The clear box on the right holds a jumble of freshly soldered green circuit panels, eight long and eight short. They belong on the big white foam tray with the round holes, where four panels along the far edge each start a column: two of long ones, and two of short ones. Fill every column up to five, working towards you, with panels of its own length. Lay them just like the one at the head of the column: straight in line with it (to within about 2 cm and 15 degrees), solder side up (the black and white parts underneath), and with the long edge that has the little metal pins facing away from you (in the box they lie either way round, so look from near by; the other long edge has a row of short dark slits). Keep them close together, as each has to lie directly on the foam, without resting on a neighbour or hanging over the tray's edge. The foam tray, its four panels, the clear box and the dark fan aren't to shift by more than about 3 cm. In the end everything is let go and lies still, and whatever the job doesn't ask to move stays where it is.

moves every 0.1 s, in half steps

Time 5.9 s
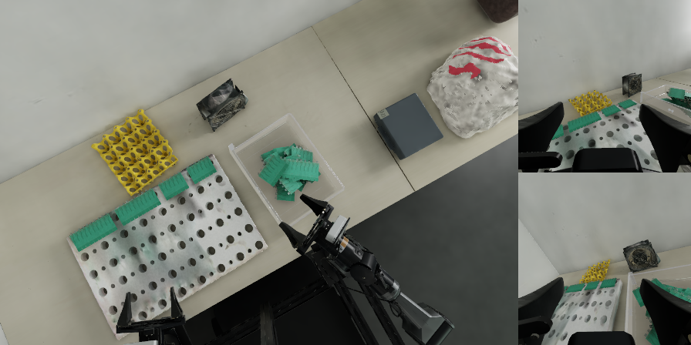C582 R516712254422502562557544570100 L427712203491503600599513509099

R494496499498498495500 L488492500500494504500
R489494496499494490500 L476482503499490511500
R474488493498488478500 L452460503502480522500
R464482491497484469500 L431438505505470528500
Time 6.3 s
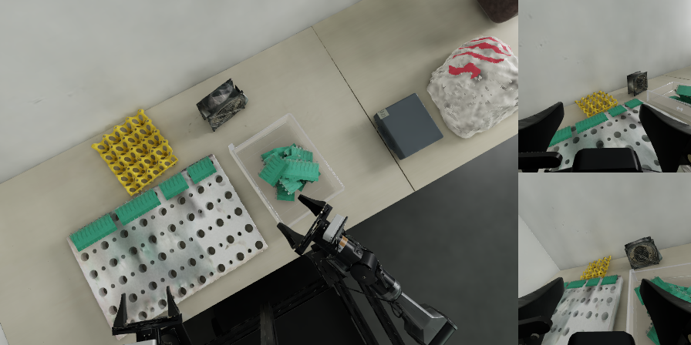C582 R514711253420508560557542571100 L423709203485502599597522514099

R450482495495478459500 L411422504505462532500
R442486498495474451500 L399418501504456534500
R443500508491474445500 L383434497492450535500
R446510516491476442500 L374452497479448534500
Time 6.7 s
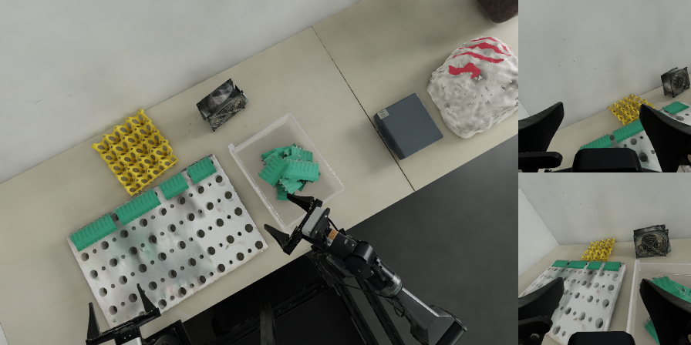C582 R505709253418533547557531576100 L408698204463498593584541535099

R458524531488482439500 L366484495459446530500
R468532546487488436500 L361506492443446528500
R482544561484496434500 L359524482432446524500
R492550573484502434500 L359530470426446523500
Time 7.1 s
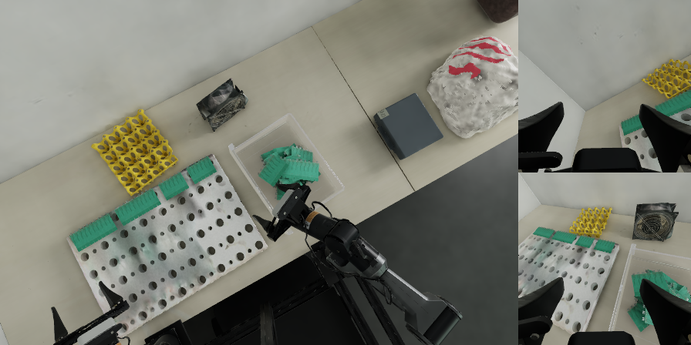C582 R500714260433564538560516579100 L386698203437515576564565540099

R504556584485506432500 L368540455421448516500
R512558594485508432500 L374552442417450505500
R519560595487508433500 L393574432412460490500
R521564594486508435500 L412586427413466480500
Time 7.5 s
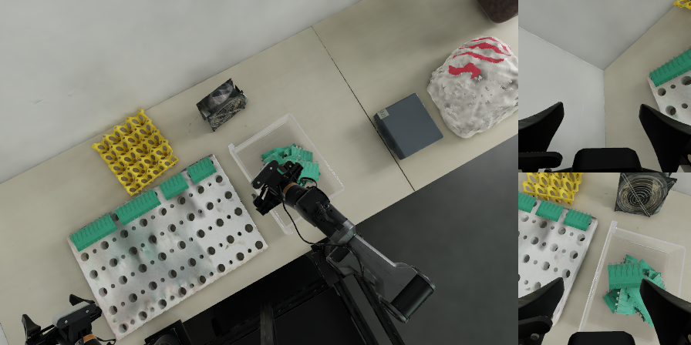C582 R501724273460586532565502576100 L368705195420537547552582524099

R517560580484504441500 L449594435418484466500
R513558571484502446500 L471602441424492456500
R508552552485498457500 L499604456431508446500
R506546540485496465500 L517604468439518437500
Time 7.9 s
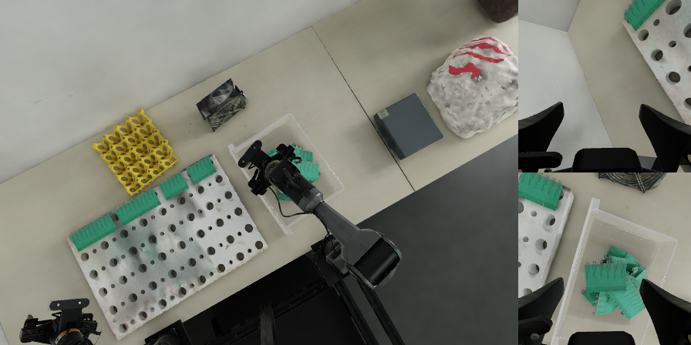C582 R502734285490597523564488576100 L361724185433573515572568486099

R504534525488496475500 L537598486449532431500
R502524517492494482500 L551590498458542427500
R503512511494496490500 L556578510469548428500
R505506507497498494500 L556566515477548430500
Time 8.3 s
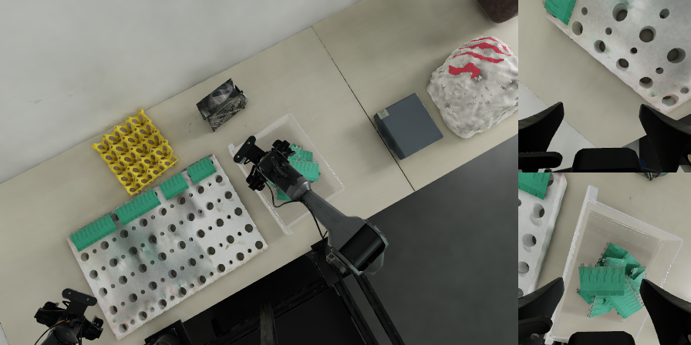C582 R502738287498598518561487578100 L369738184470595505584529455099

R503502506 L549548511482542442500
R504502505 L540536506484536450500
R504502505 L529526502488526464500
R504502505 L520518497490518472500
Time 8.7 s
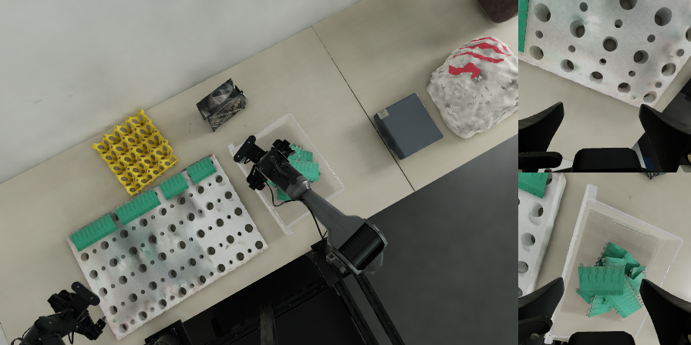C582 R502738288499599517561487578100 L374744185494600500578504437099

R503500504 L513512498494508483500
L507506499497504489500
L504504500
L504502500
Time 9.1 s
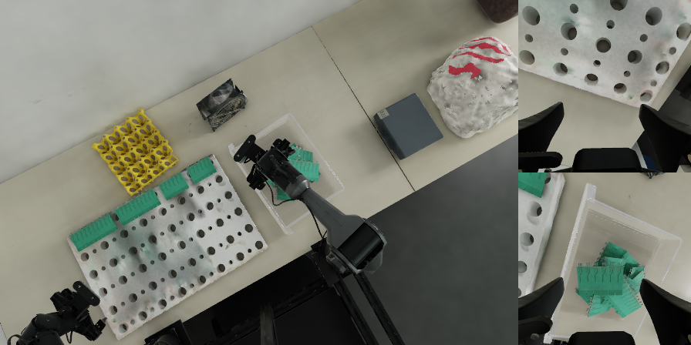C582 R502738288500599517561487578100 L375745185498600498576500435099

L504502500
L504502500
hold
hold
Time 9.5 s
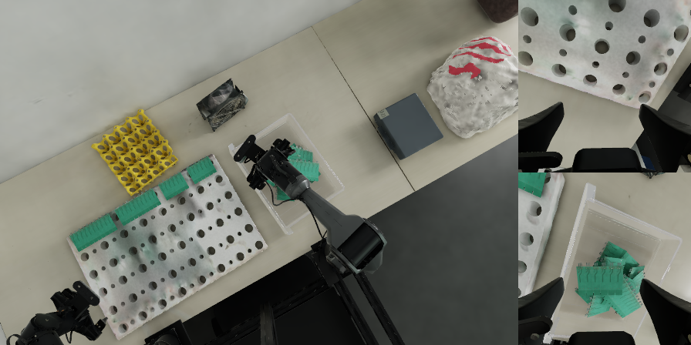C582 R502738288500599517561486578100 L375745185500600498576499435099

hold
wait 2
R507514495499498497500
R513526489497496494500
R517546486496494491500
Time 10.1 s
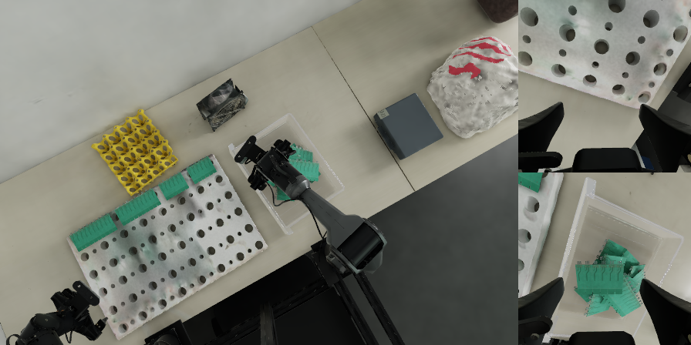C582 R504740287502599516560486579100 L375745185501600498576498435099

R517560489496494491500
R511560492498496495500
R506554497
R502536501
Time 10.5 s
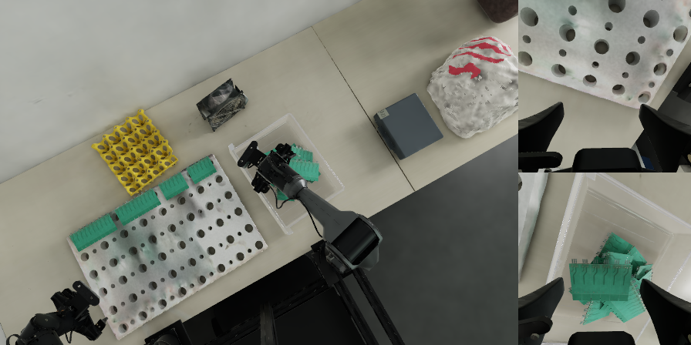C582 R506749286505599515557485581100 L375745185501600498576498435099

R500526500
R500514500
R501510498
R501508498
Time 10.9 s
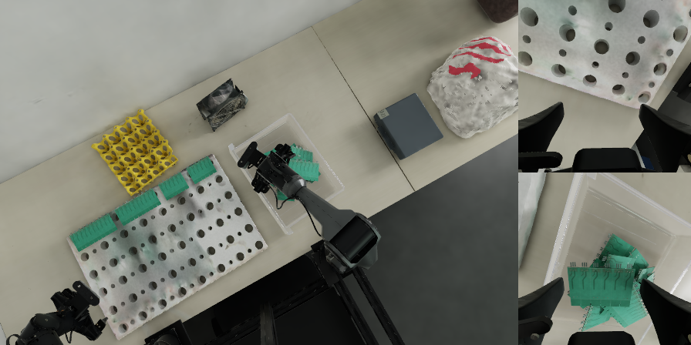C582 R506750287505599515557485581100 L375745185501600498576498435099

R501506498
R502506496
R502506496
R501506498
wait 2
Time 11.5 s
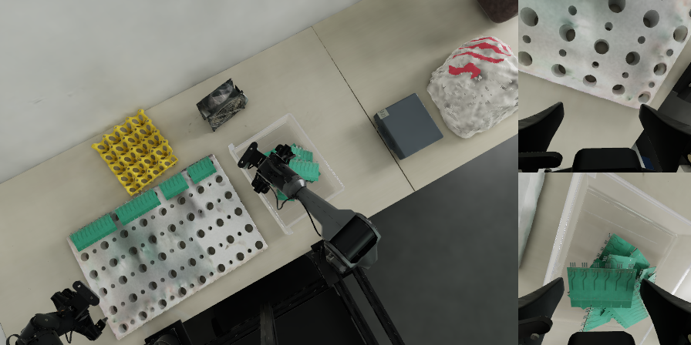C582 R506751286504599515557485581100 L375745185501600498576498435099

hold
hold
R500500500498500499475
R500500500498498499475
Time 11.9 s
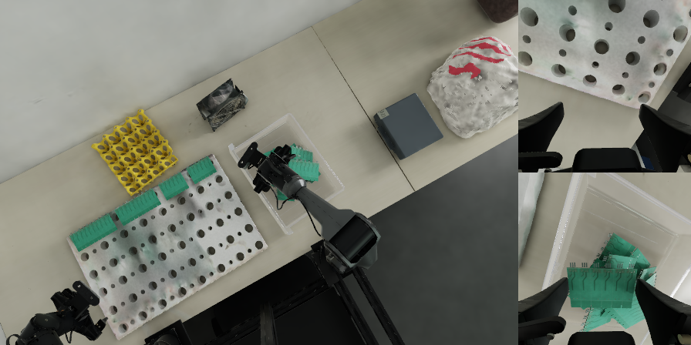C582 R506751286505599515557485580085 L375745185501600498576498435099

R500500500500498500487
R500498500500500500492
R500498500500500500492
R500498500500500500492
R498488499500500500460
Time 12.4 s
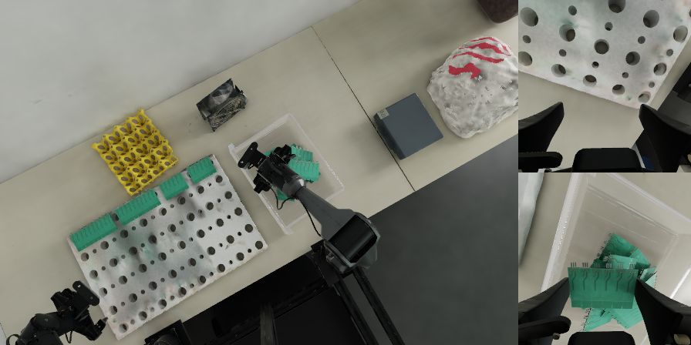C582 R506751286505599515557485580083 L375745185501600498576498435099

R498478499
R490450497
R481428497
R439430491501510507490
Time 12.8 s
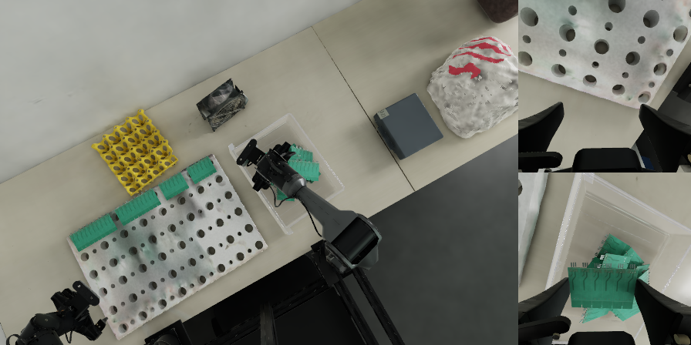C582 R505745287506599515558484580083 L375745185501600498576498435099

R400448486498520512490
R374478476493530517490
R367502468490534518490
R368518457490536515490
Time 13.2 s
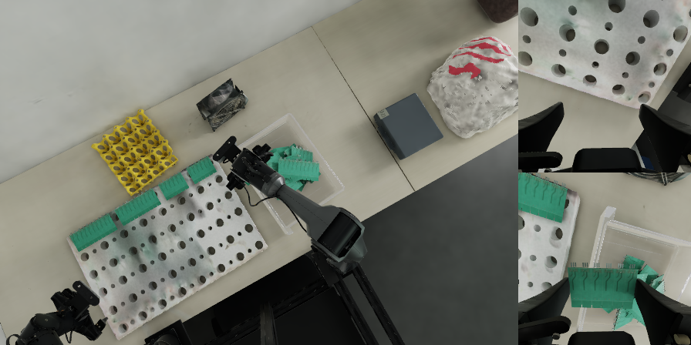C582 R485741285500599513570490571083 L375745185501600498576498435099

R370524454490536515490
R375534445488536514490
R380540441487534511490
R403550444489528508490
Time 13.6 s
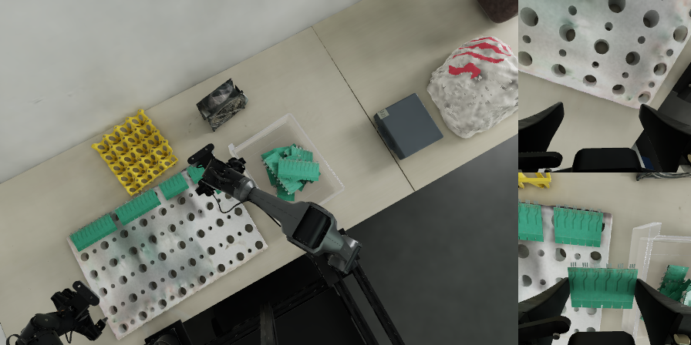C582 R465748278496600509583498556083 L375745185501600498576498435099

R424558451489520503490
R452556467493512501490
R467552482496506500490
R477534492
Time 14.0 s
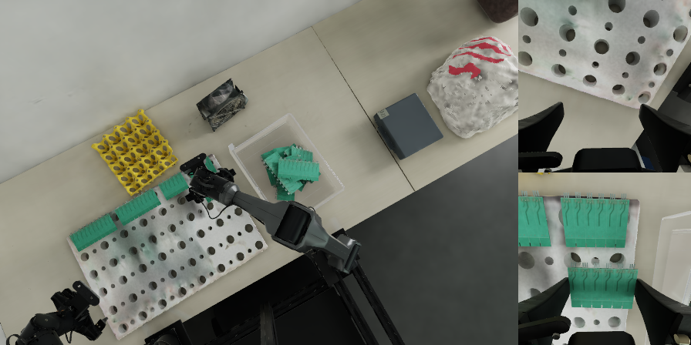C582 R459758273499600505586498551083 L375745185501600498576498435099

R480520496
R484504496
R484498496
R487496495
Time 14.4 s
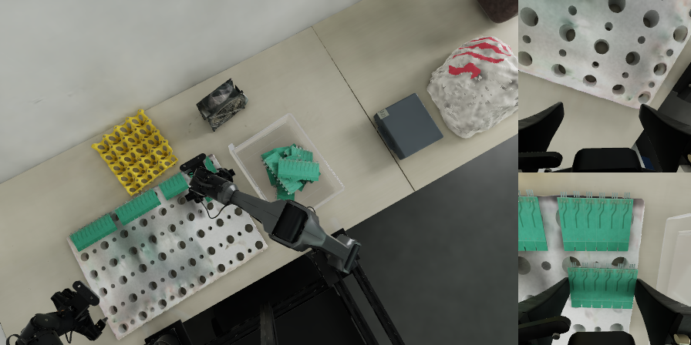C582 R459760274499600505586498550083 L375745185501600498576498435099

R487496495
R488496493
R489496494
R489496494
R493496496
